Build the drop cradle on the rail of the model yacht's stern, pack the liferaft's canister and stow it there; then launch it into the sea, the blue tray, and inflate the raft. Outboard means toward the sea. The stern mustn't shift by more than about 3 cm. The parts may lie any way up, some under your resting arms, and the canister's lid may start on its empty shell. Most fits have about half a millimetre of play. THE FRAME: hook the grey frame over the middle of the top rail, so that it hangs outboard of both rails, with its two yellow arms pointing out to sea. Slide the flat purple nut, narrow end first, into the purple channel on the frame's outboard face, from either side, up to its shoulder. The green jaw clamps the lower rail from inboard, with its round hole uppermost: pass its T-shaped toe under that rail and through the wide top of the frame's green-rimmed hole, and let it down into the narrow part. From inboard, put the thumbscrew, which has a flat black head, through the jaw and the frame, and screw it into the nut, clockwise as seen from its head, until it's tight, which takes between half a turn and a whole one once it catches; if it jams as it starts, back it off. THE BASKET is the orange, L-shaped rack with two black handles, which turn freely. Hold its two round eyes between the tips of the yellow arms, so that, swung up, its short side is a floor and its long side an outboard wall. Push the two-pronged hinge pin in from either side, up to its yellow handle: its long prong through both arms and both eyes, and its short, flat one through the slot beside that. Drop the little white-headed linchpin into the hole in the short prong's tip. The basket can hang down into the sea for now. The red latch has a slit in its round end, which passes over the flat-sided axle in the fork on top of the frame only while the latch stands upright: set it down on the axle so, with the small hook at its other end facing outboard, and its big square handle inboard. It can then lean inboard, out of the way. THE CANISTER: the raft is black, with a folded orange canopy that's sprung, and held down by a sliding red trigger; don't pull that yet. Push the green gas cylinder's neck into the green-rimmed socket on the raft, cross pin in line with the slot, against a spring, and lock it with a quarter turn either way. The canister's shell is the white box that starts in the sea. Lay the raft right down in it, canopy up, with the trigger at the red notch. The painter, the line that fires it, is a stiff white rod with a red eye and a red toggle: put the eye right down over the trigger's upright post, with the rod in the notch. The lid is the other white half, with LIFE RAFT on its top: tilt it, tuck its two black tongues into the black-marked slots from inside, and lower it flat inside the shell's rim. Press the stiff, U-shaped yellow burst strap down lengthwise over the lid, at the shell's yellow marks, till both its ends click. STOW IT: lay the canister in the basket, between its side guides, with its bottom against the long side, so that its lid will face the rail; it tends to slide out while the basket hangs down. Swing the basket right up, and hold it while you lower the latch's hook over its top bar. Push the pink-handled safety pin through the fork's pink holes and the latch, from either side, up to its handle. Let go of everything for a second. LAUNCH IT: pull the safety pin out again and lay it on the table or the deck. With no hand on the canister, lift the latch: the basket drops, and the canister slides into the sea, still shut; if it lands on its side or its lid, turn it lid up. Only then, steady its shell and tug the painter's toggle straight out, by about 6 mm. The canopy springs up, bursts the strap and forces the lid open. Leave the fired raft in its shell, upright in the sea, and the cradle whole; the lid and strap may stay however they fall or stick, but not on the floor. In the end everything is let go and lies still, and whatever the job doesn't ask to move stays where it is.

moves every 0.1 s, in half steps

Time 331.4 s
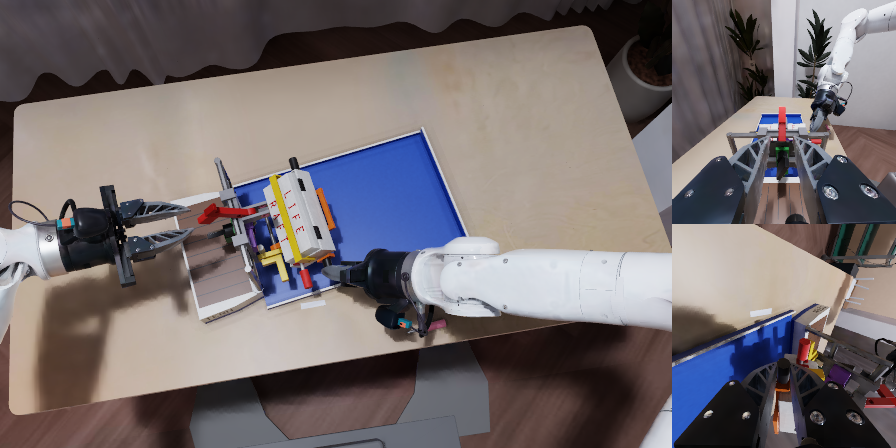C572 R496727304426564519433429478014e602636270 L447694313592526530531500405025e394643222

R494480497497500506490
R494480497
R494480497499498504490
R492480497499498504490
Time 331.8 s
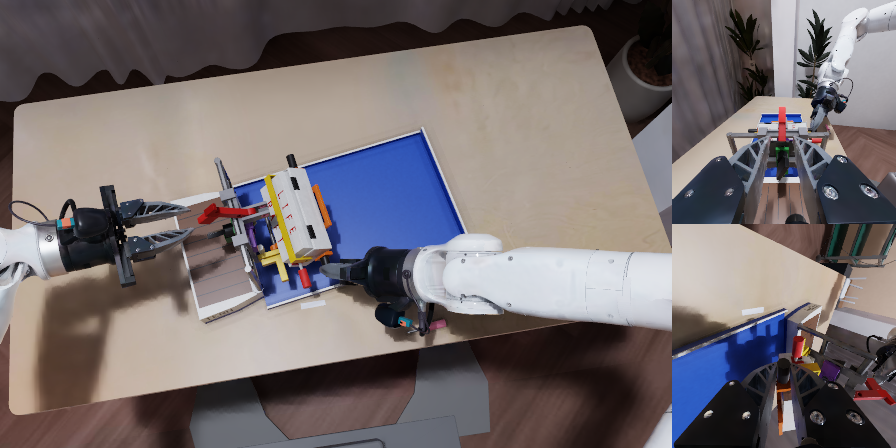C572 R495723304424562518435427479014e603635269 L447694313592526530531500405025e394643222

R490482497499500506490
R491482495e507506493
R489482494497500504490
R489482494497498506490
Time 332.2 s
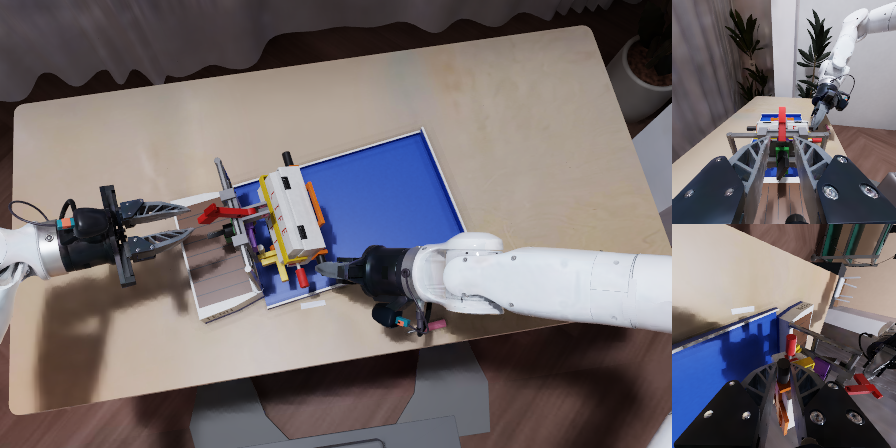C572 R494720303422560518437425480014e604635268 L447694313592526530531500405025e394643222

R489484494
R487484494499500504490
R485484494499500506490
R485486494
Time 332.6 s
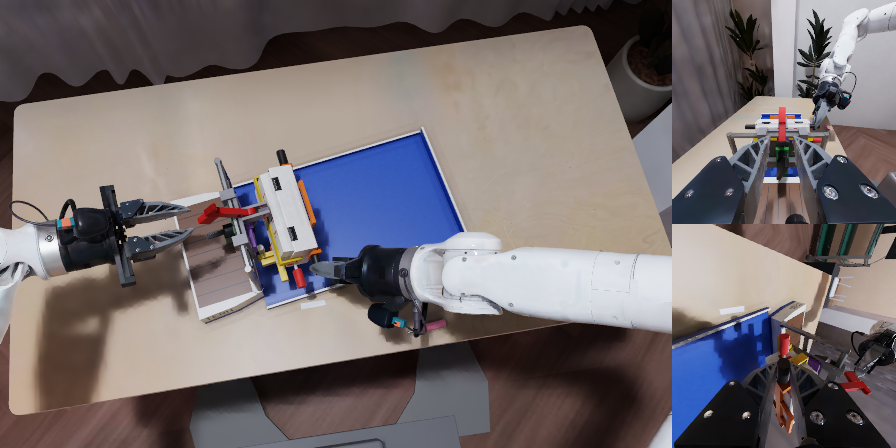C572 R491717303420557518440423480014e604635268 L447694313592526530531500405025e394643222

R485486494497498504490
R485486494497498504490
R483488493499498504490
R481488491499500506490
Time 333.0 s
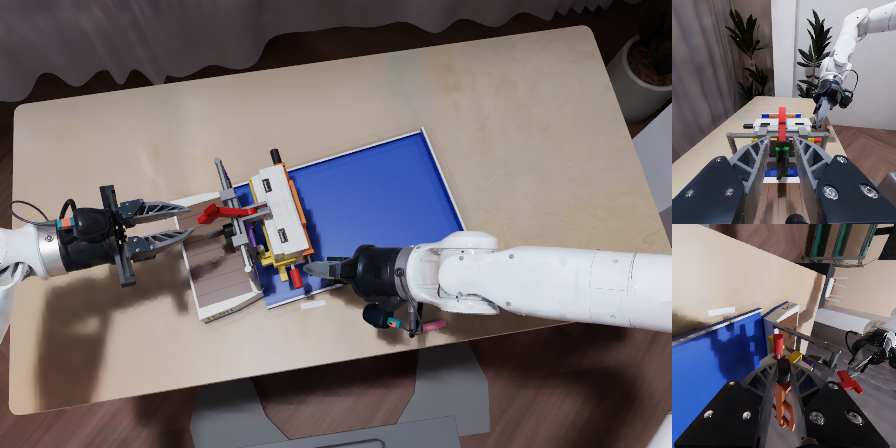C572 R489714302419555517442421481014e604635269 L447694313592526530531500405025e394643222

R487492494
R494498497
hold
hold
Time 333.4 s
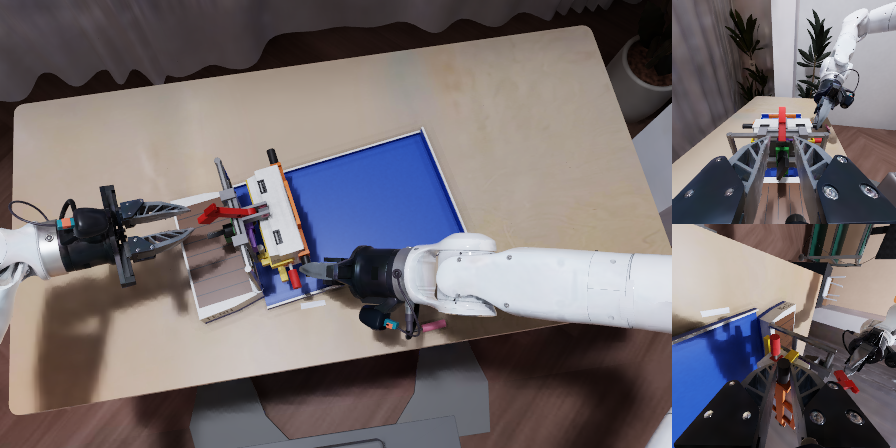C572 R488714301418554517443420481014e604635269 L447694313592526530531500405025e394643222

hold
hold
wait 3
L511504506
L521506507
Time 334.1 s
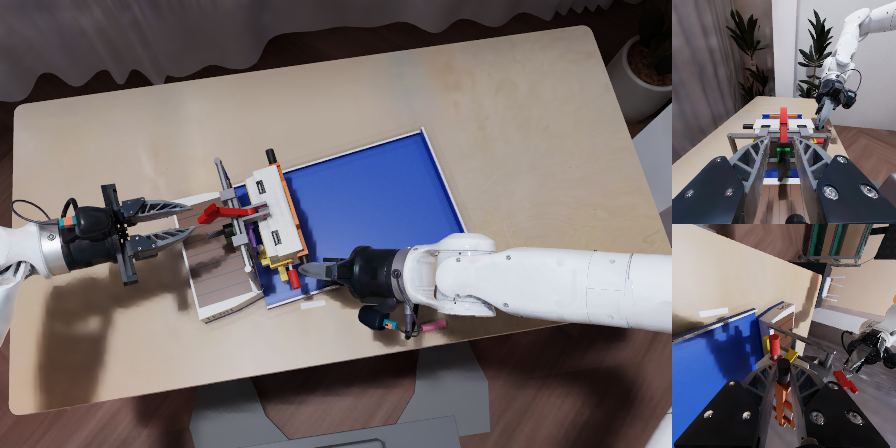C572 R487713301418554517443420481014e604635269 L448694314592526530531500405025e394643223

R498500500 L523508505
L518506503
L516506502
L516504502
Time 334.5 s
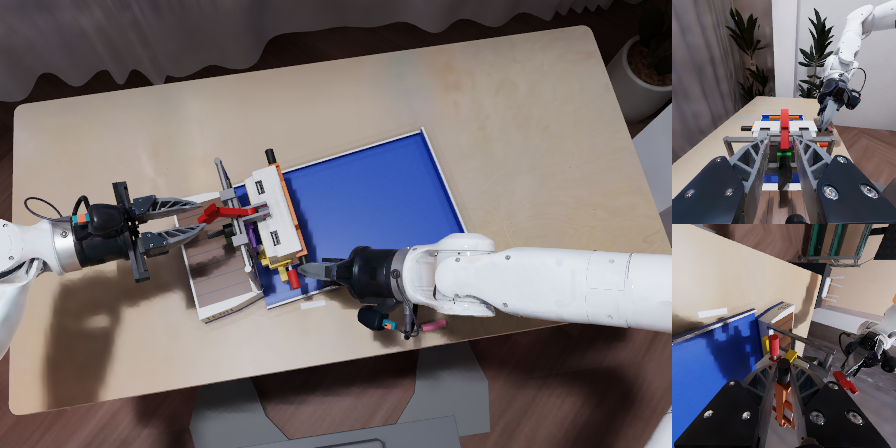C572 R487713301418554516443420481014e604635269 L452695315592526530531500405025e395644224

L518504501
L516504500
L512504500
L510504499
